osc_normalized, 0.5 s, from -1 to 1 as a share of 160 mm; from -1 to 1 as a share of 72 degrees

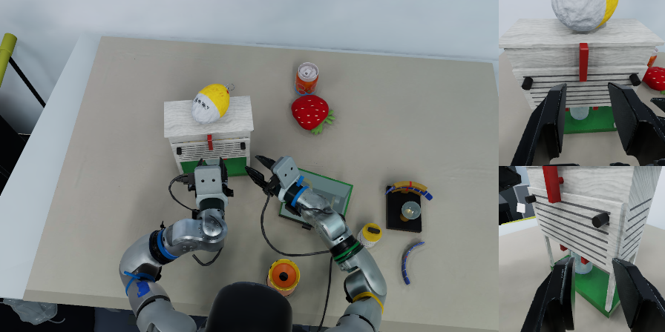R 401 26 169, 60 79 -11, 80 -60 -1, 35. L 369 117 230, 97 14 -22, 14 -99 0, 35. Camera -34 12 1058, 44 3 -90, 7 -100 1

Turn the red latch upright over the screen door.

done
